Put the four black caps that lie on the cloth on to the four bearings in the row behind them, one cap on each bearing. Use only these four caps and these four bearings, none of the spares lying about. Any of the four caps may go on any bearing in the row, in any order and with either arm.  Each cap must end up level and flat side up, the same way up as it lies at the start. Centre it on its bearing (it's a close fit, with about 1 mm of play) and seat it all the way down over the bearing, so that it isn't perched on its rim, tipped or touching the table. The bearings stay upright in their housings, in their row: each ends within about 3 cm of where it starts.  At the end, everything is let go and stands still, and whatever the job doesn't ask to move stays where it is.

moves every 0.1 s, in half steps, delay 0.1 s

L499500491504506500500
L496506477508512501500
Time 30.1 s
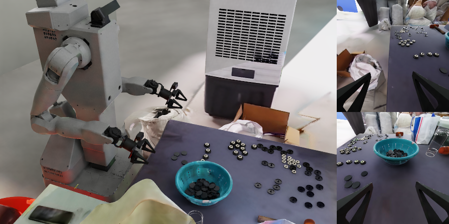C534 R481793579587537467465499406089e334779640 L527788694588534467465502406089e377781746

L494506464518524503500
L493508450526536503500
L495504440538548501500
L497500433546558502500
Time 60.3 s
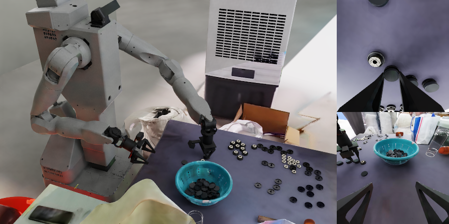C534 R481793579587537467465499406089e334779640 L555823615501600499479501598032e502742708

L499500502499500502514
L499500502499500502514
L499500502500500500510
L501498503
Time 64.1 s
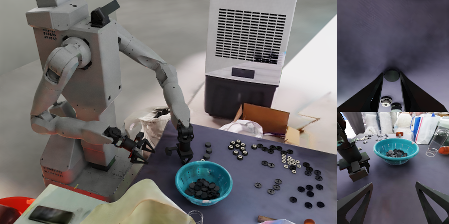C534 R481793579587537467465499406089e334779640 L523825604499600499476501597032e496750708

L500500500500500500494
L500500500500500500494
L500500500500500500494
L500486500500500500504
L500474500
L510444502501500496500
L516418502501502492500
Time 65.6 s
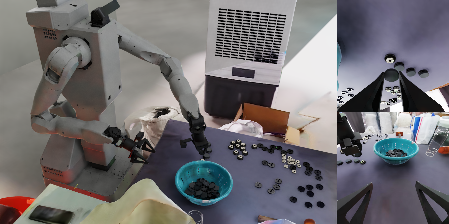C534 R481793579587537467465499406089e334779640 L547811607518598504479500598032e504739707

L500506496
L499510497
L499510497
L500512500
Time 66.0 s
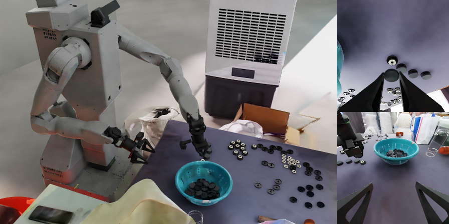C534 R481793579587537467465499406089e334779640 L547812606518598503479501598032e503739706

L498510499
L498508499
L498506499
L499502497
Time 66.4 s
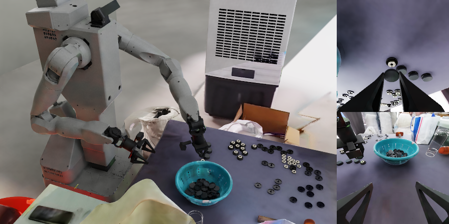C534 R481793579587537467465499406089e334779640 L547813606518598503479501598032e503740705

hold
hold
hold
hold
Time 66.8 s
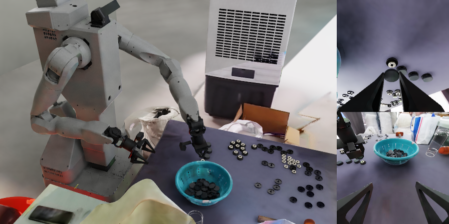C534 R481793579587537467465499406089e334779640 L547814606518598503479501598032e502741705

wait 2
L499512502
L497522501
L497532503
L495536502
L496528500
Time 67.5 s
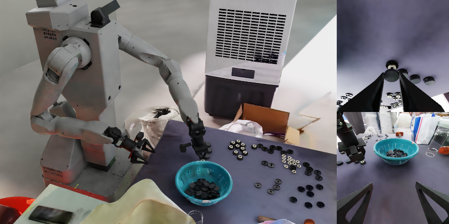C534 R481793579587537467465499406089e334779640 L547819606518598503479501598032e502742704

L497520501
L504512501
L508510501
L507508503
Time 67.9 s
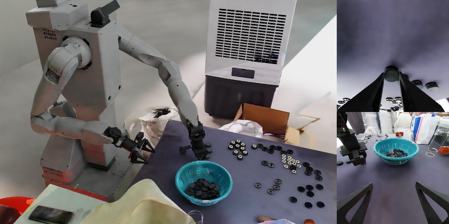C534 R481793579587537467465499406089e334779640 L547822606518598503479501598032e501743703

L507506503
L506506502498500506500
L506506502498500510500
L503506503498498516500
